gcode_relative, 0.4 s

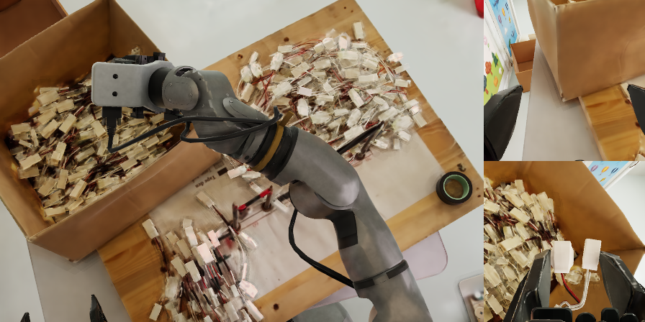R 467 14 196, 68 45 -58, 73 -51 45, 38. L 231 216 147, 92 -23 -32, -24 -97 1, 82. Camera 107 19 873, 25 -14 -96, -48 -87 0

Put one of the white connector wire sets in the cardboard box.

T1 G91 G1 X-1.0 Y19.9 Z-35.2 A-4.8 B1.0 C3.3 S0.0
